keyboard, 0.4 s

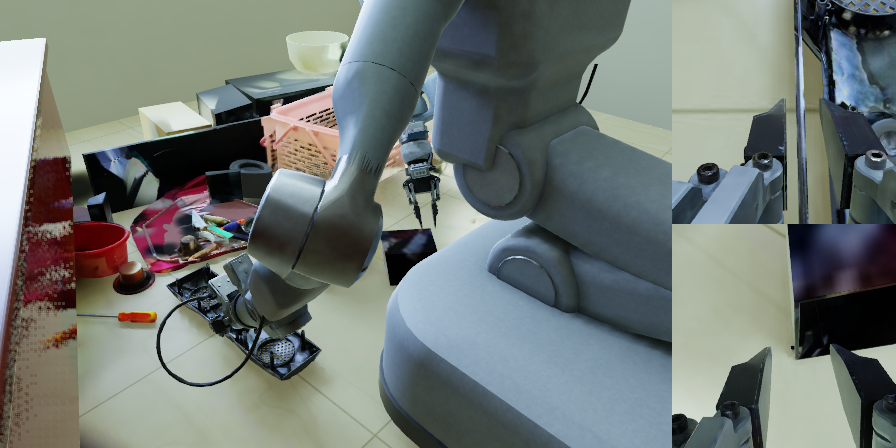R 224 687 1098, 13 76 -63, -99 17 0, 30. L -246 738 798, -53 68 51, 69 -1 72, 16. Camera 780, 0 53 85, 100 0 0

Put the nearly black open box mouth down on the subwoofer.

R> d6 f38 s26 q1 x1 L> d23 r36 s23
